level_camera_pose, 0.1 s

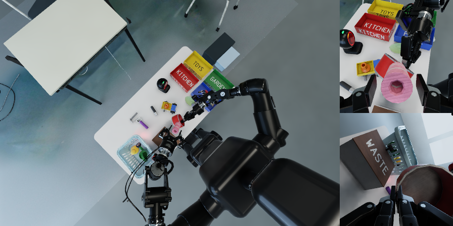R 90 836 20, -74 32 -59, -46 -88 10, 6. L 34 699 -30, 37 66 66, 88 -2 -47, 61. Camera 1047, 0 100 10, 100 0 0
R522709255426532441454412510006 L508675243537566566588498453061

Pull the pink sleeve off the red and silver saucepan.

R522709255426532440454412510000 L509676243537566566588497453062
